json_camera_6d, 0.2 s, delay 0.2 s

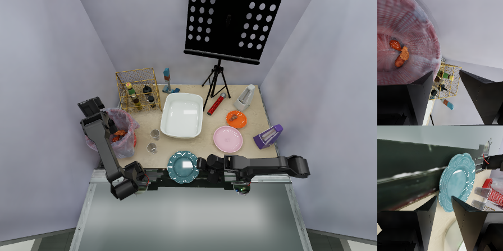R 79 253 882, -61 30 74, -78 -39 -49, 29. L -436 -63 771, -38 -31 87, -30 -85 -43, 53. Camera 950, 0 -48 -88
{"right": {"position": [0.079, 0.253, 0.882], "rotation": [-0.147, 0.870, -0.471, -0.780, -0.395, -0.486], "gripper": 0.029}, "left": {"position": [-0.436, -0.063, 0.771], "rotation": [-0.875, 0.426, -0.231, -0.299, -0.850, -0.433], "gripper": 0.053}}

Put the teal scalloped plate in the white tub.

{"right": {"position": [0.049, 0.263, 0.910], "rotation": [-0.148, 0.872, -0.467, -0.776, -0.395, -0.492], "gripper": 0.030}, "left": {"position": [-0.436, -0.063, 0.772], "rotation": [-0.875, 0.426, -0.231, -0.299, -0.850, -0.433], "gripper": 0.053}}
